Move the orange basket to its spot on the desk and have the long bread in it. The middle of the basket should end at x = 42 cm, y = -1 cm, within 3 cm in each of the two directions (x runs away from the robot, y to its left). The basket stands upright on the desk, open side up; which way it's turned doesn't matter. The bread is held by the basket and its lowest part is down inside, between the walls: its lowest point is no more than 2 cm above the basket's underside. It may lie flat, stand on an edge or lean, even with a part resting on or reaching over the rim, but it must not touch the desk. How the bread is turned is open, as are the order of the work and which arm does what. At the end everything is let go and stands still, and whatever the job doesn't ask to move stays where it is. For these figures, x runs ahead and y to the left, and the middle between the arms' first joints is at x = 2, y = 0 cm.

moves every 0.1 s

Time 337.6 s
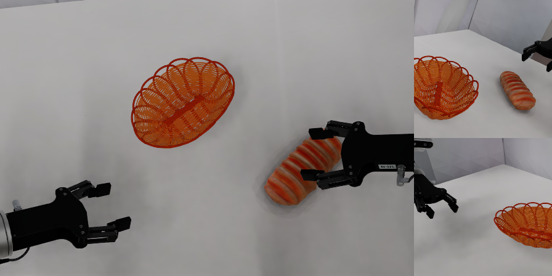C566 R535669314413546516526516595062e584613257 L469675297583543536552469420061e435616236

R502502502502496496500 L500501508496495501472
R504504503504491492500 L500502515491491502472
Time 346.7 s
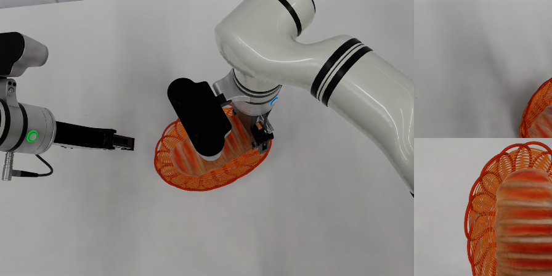C566 R515681329502599513453490588051e551594281 L467674319551583523586453479033e417601247

R499506501 L472485496
R499507500 L471486498
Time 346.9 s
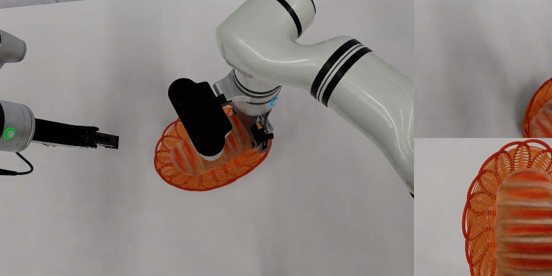C566 R515682329502599513453489588051e551594281 L462670319551583523586453479033e415600247

R499506499 L478490497
R498504500e502496503 L483492498
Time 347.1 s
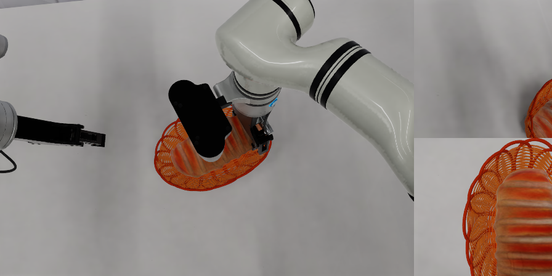C566 R515683329502599513453490588051e550594281 L458668318551583523586454478033e413598246

R498503499e503495504 L485493498
R499501502 L487494498
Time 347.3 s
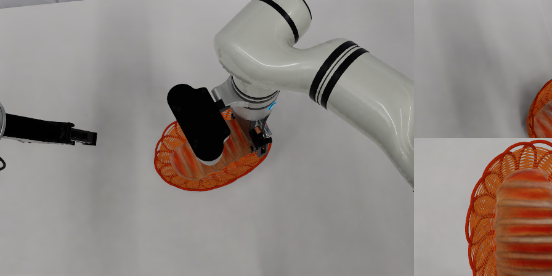C566 R514683329502599512453490587051e551593282 L456667318551583523586454478033e412597246

R500501502 L489495498
L491497498
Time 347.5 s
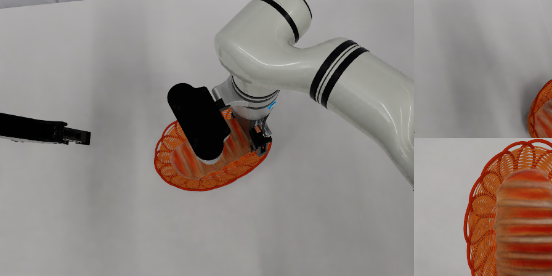C566 R514684329502599513453490588051e551593282 L454666318551583523586454478033e411597246

L493498498
R500501501 L494498498
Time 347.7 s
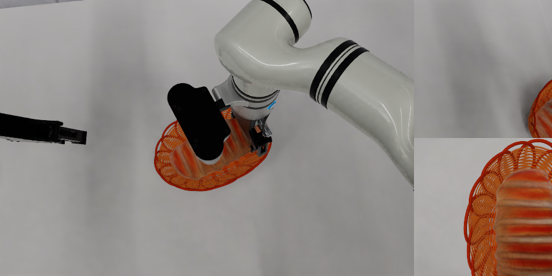C566 R514684329501599513453489587051e551593282 L453665318551583523586454479033e410596246

R500502501 L494498498
L494498498
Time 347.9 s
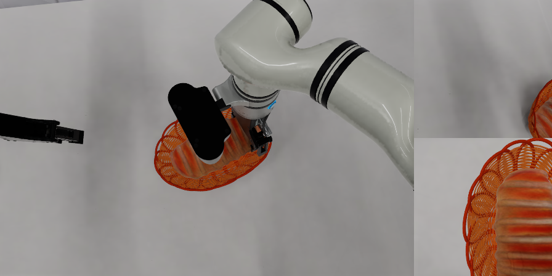C566 R515684329501599513453489587051e551593282 L452664318551583523586454479033e410596246

Re503495504 L494498498
Re503495504 L495499499
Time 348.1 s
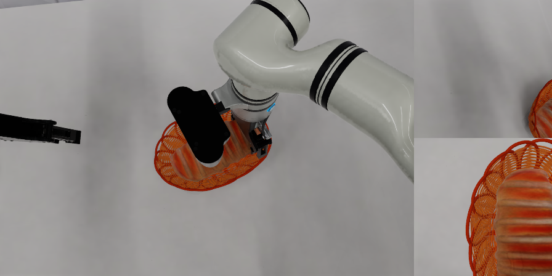C566 R514684329502599513452490587051e551593282 L451664317551583523586454479033e409595245

R500499502 L497500499
L499501499
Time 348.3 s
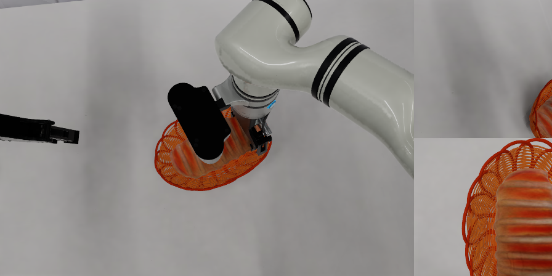C566 R514684330501599513452489587051e551592283 L451664317550583523586454479033e409595245

hold
hold
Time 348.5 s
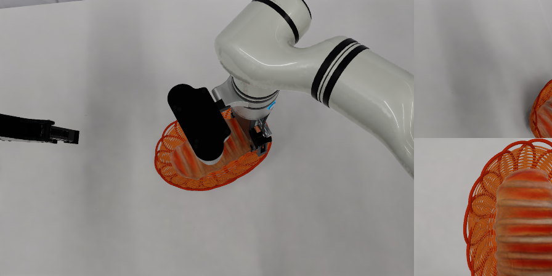C566 R514684329501599513452489587051e551592283 L451664317550583523586454479033e409595245

hold
hold
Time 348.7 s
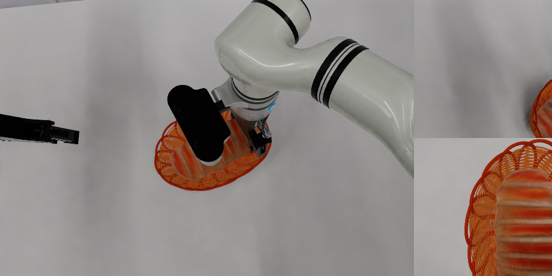C566 R514684329501599513452489587051e551592283 L451664317550583523586454479033e409595245

hold
R500500501500500500514
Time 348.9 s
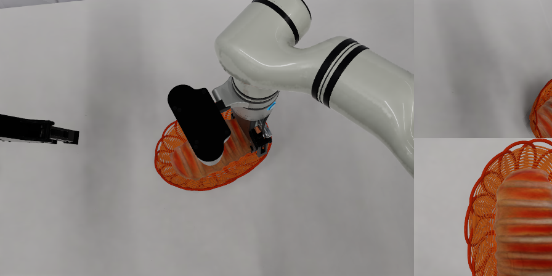C566 R515684329501599513452489587052e551592283 L451664317550583523586454479033e409595245

R500500500500500500511
R499499500500500500509
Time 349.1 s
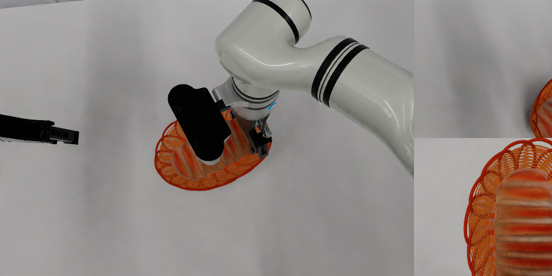C566 R514684329501599513452489587059e551592283 L451664317550583523586454479033e409595245

hold
hold
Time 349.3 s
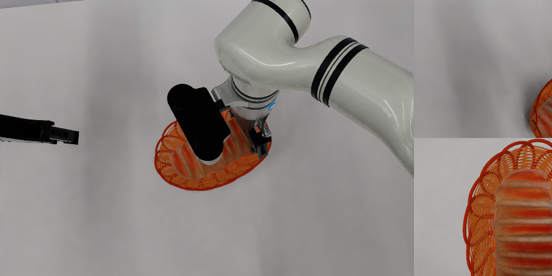C566 R514684329501599513452489587060e551592283 L451664317550583523586454479033e409595245

hold
hold
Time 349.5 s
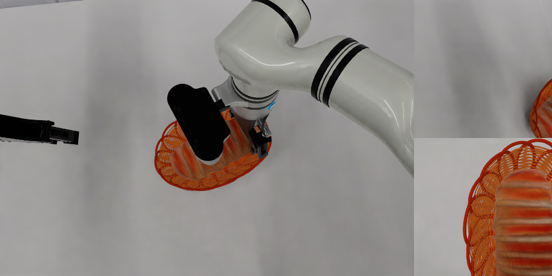C566 R514684329501599513452489587060e551592283 L451664317550583523586454479033e409595245

R503497501
R506494502
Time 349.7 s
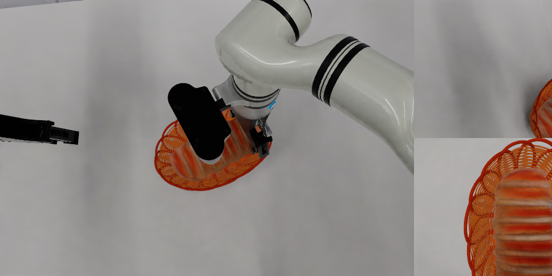C566 R515683329502599513452489587060e552592283 L451664317550583523586454479033e409595245

R510489505
R514486505
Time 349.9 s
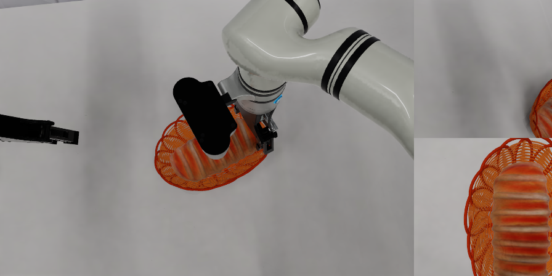C566 R517681330501599513452489587060e554591284 L451664317550583523586454479033e409595245

R518482507
R522479507
